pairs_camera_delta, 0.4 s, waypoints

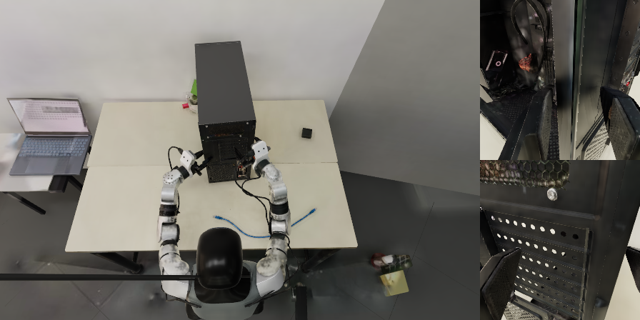R 20 -57 1030, -53 -69 49, 85 -44 29, 82. L -126 -19 1084, 71 -56 44, 70 62 -35, 35. Camera 1160, 2 -51 -86

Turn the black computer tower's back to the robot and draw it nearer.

R: position x=-35 y=+19 z=-16 rotation rx=+0.4 ry=-3.4 rz=-3.6 | L: position x=+9 y=+13 z=-14 rotation rx=+0.3 ry=+4.5 rz=+4.9 grip=-35
